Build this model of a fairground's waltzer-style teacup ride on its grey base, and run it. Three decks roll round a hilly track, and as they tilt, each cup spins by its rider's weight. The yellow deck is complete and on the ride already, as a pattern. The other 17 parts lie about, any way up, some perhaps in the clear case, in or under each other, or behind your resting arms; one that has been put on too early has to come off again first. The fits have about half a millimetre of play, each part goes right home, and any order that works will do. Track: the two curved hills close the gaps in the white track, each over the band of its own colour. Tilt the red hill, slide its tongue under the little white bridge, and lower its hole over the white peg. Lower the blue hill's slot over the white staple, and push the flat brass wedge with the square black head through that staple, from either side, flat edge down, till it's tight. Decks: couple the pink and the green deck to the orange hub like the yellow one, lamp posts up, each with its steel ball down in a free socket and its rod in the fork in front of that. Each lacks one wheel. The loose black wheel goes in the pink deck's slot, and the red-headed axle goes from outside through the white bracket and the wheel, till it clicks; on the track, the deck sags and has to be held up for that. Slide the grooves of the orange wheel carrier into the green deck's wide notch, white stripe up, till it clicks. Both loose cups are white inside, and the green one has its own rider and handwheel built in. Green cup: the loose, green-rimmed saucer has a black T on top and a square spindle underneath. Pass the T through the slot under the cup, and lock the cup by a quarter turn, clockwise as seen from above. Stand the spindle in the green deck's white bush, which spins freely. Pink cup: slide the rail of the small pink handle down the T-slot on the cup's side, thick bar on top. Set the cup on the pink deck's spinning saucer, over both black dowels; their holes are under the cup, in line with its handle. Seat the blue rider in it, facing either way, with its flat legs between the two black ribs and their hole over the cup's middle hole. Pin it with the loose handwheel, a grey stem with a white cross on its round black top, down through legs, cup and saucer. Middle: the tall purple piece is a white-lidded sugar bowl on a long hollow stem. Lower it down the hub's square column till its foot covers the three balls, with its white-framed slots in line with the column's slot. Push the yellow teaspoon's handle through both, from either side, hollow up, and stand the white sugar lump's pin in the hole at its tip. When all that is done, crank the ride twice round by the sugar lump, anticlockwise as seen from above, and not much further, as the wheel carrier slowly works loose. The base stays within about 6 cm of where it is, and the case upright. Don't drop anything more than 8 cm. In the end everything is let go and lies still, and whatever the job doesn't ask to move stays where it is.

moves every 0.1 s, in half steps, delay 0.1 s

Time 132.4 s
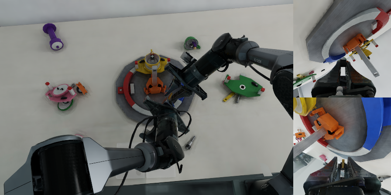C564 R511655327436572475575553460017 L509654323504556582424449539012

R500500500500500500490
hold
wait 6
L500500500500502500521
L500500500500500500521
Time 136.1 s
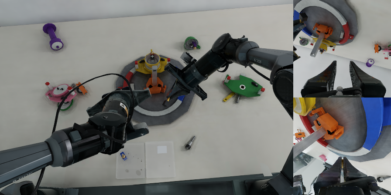C564 R511656327436572475575553460005 L474631319496571570406522473031

L459486488494466460500
L461486486494466460500
L463488486494466460500
L465488484494468460500
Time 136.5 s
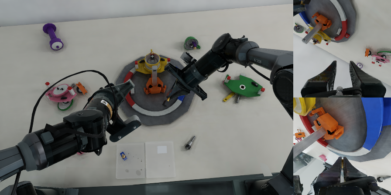C564 R511656327436572475575553460005 L467628317497573568419538455031

L467488484496468460500
L467488484496468460500
L469490482496466458500
L469490482496466458500
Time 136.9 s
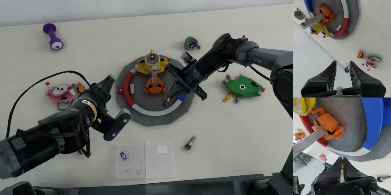C564 R511656327436572475575553460005 L461626314500575567437552442031

L471490483496468458500
L473490483498468458500
L475488481498468458500
L477488481498468456500
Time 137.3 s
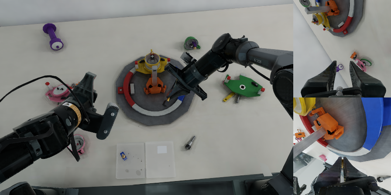C564 R511656327436572475575553460005 L455624311503575566460562432031

L477490481498468456500
L479490481498468456500
L481490481498468456500
L481490481500468456500
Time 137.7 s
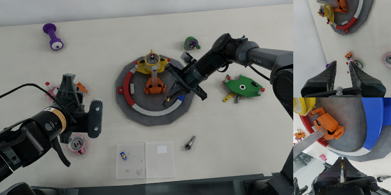C564 R511656327436572475575553460005 L451622308508574567486567427031

L483490481500470456500
L485490483500470456500
L493492490502480468500
L495492490501482470500
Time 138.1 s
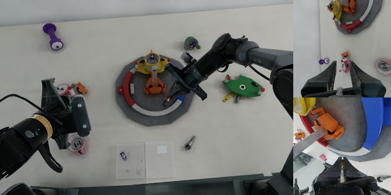C564 R511656327436572475575553460005 L447621305511572568512567427031

L495492490501482470500
L495492490502480468500
L498494494501486476500
L498494494501486476500
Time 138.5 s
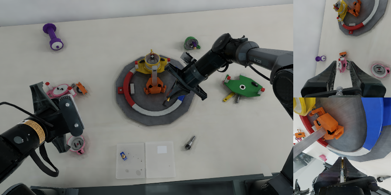C564 R511656327436572475575553460005 L445620303514570570527565429031

L498492494501484474500
L496492492501482470500
L498492494503486474500
L502494498503492482500
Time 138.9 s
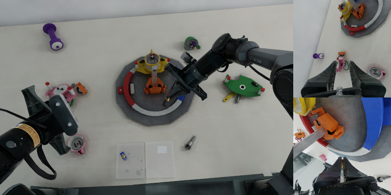C564 R511656327436572475575553460005 L444620301515568571539562432031

L504494500503496488500
L506494502500496492500
L506496502500498492500
L504496502502498492500
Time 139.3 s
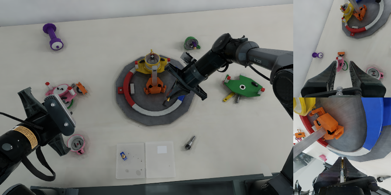C564 R511656327436572475575553460005 L444619301516568572543561433031

L504494502502498494500
L506496502
L504498502
hold
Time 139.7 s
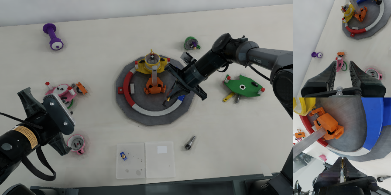C564 R511656327436572475575553460005 L444619301517567572545559434031

hold
L496496494503492488500
L489492487503484476500
L485492483502478466500
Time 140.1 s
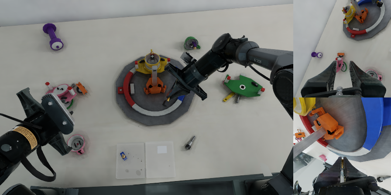C564 R511656327436572475575553460005 L444619301518566573549559435031

L485494483502474462500
L487496481500474458500
L487496481500474458500
L487496481502474458500
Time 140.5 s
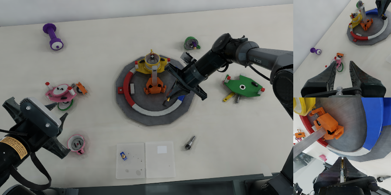C564 R511656327436572475575553460005 L442616298521559578568548445031

L489496483502474456500
L489496483502474456500
L489494483502476456500
L491494484504476456500
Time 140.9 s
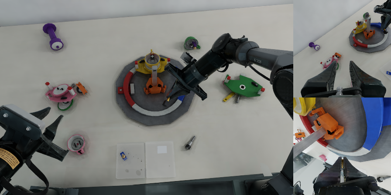C564 R511656327436572475575553460005 L440615295523552582584532457031

L491494486504478456500
L491496486504478456500
L493496486506478456500
R500476504506502506497 L494498492504484468500
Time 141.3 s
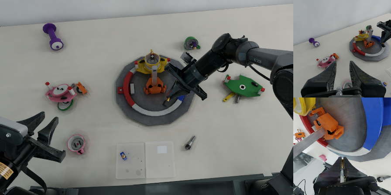C564 R511656327436572475575553460005 L438614292523544587594512469031

R500454506509502512497 L498498496501492482500
R498428506517500519497 L502500498500498494500
R500410504523500523497 L502500500
R500414500523500523497
